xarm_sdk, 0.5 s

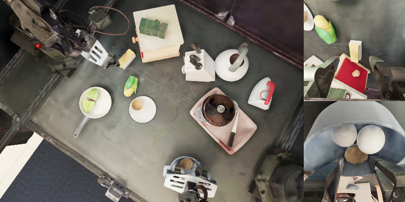R -123 -155 36, 38 14 -91, -33 94 1, 46. L 42 264 91, 35 -32 -88, 18 94 -27, 62. Camera -101 1 726, 14 9 -99, 53 -84 0
right.set_servo_cartesian([-123.2, -155.2, 35.7, 179.5, 24.2, -160.7])
right.set_gripper_position(625)
left.set_servo_cartesian([41.5, 264.0, 91.2, -162.8, 22.8, 175.8])
left.set_gripper_position(845)

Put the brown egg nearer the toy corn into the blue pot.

right.set_servo_cartesian([-136.4, -155.2, 62.8, 178.0, 23.8, -160.9])
right.set_gripper_position(620)
left.set_servo_cartesian([41.4, 263.9, 91.1, -162.8, 22.8, 175.8])
